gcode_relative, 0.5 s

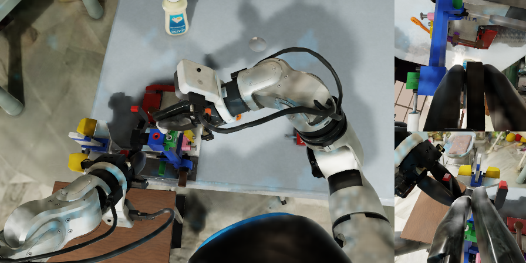R 296 22 221, 13 89 -44, 97 -22 -14, 10. L 287 86 152, 53 -44 -73, 42 88 -22, 12. Camera 111 33 661, 33 -11 -94, -32 -95 0

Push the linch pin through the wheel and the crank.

T1 G91 G1 X-2.0 Y-1.7 Z-9.9 A0.0 B-0.2 C0.2 S0.0
T2 G91 G1 X0.2 Y0.6 Z-0.1 A0.0 B0.0 C0.1 S0.0
